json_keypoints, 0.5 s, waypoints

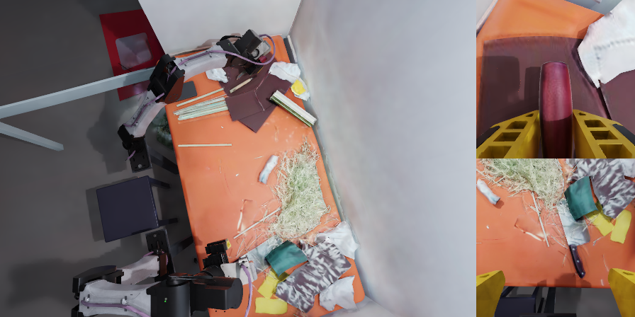R 280 -272 305, 46 1 -89, 1 -100 0, 94. L 578 437 48, 53 18 -83, 36 -93 3, 27. Camera 340 -128 1067, 5 18 -98, 96 -27 0
{"right": {"points": [225.3, -272.6, 411.3, 280.0, -214.7, 304.9, 280.6, -329.1, 304.4]}, "left": {"points": [514.6, 415.5, 147.4, 586.5, 415.3, 48.4, 569.5, 459.0, 47.2]}}

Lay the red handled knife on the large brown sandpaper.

{"right": {"points": [225.3, -272.6, 411.3, 280.0, -214.6, 305.0, 280.6, -329.0, 304.5]}, "left": {"points": [515.3, 421.0, 122.5, 589.1, 418.2, 22.7, 564.4, 476.8, 23.1]}}
